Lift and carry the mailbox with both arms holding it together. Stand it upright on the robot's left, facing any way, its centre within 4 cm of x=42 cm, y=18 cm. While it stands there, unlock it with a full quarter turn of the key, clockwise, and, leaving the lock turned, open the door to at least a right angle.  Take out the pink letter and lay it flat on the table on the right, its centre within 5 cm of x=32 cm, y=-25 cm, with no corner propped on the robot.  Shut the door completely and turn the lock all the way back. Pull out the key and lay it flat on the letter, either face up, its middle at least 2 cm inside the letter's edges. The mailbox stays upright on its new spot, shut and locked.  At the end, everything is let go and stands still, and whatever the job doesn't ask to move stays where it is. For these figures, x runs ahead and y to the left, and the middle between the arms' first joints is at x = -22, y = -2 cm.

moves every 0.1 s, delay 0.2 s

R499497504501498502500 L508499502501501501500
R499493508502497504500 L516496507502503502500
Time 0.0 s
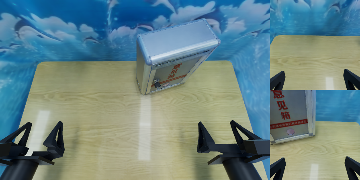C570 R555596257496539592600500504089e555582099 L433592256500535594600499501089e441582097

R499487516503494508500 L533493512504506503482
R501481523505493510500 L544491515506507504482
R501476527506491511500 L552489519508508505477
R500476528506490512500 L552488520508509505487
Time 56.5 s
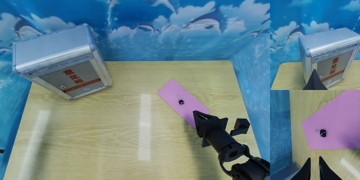C570 R551615266482565574516576437013e556589119 L426561267505521598600500495000e434587112

hold
hold
hold
hold
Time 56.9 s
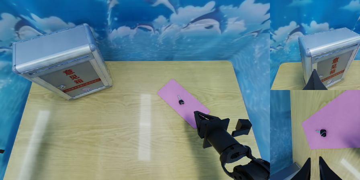C570 R551615266482565574516576437013e556589118 L426561267505521598600500495000e434587112

hold
hold
hold
hold
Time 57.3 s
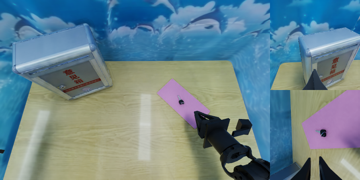C570 R551615266482565574516576437013e556589118 L426561267505521598600500495000e434587112

hold
hold
hold
hold
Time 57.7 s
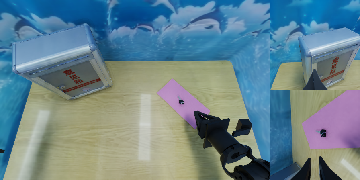C570 R551615266482565574516576437013e556589118 L426561267505521598600500495000e434587112

done
